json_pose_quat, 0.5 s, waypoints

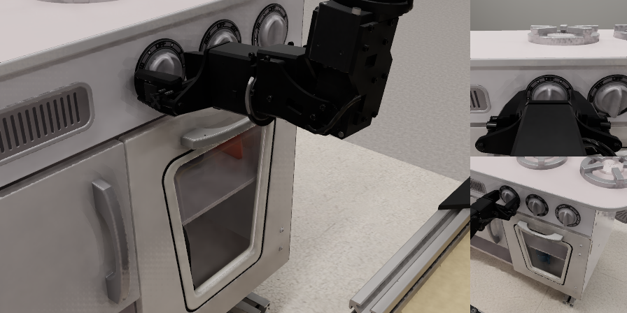R 310 129 326, 100 0 -7, 0 -100 -1, 53. Camera -29 448 510, 56 -66 -49, -76 -65 0
{"arm": {"position": [0.310, 0.129, 0.326], "rotation": [0.003, -0.733, 0.005, -0.680], "gripper": 0.053}}

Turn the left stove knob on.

{"arm": {"gripper": 0.028}}
